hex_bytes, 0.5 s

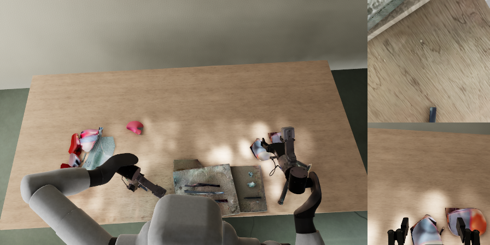R 365 1111 457, -7 55 83, 99 -2 10, 71. L -229 1296 311, 1 100 -1, -48 0 -88, 7. Camera 1304, -1 90 44, 100 1 0

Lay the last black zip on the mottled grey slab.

8008008008008008000007FF80D61C7ED8047A6FFF
